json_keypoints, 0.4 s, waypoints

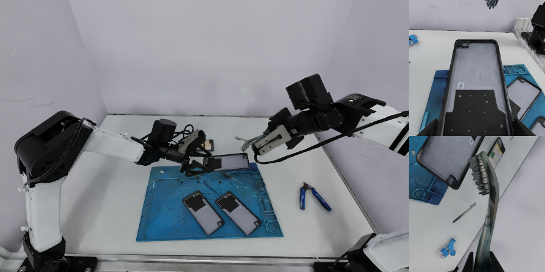R 315 -189 256, 58 36 -73, 50 55 67, 15. L 303 -5 130, -4 -95 -31, -100 3 4, 73. Camera -168 5 656, 76 1 -65, 2 -100 1
{"right": {"points": [245.2, -232.0, 343.3, 306.2, -198.5, 244.0, 323.8, -179.4, 267.3]}, "left": {"points": [308.5, 108.9, 167.8, 256.8, -3.4, 132.0, 350.1, -6.3, 128.1]}}

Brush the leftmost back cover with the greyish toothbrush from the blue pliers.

{"right": {"points": [253.2, -178.2, 320.5, 323.6, -142.9, 229.4, 333.9, -132.9, 243.3]}, "left": {"points": [303.9, 112.1, 174.2, 256.6, -0.5, 139.7, 338.9, -4.5, 138.4]}}
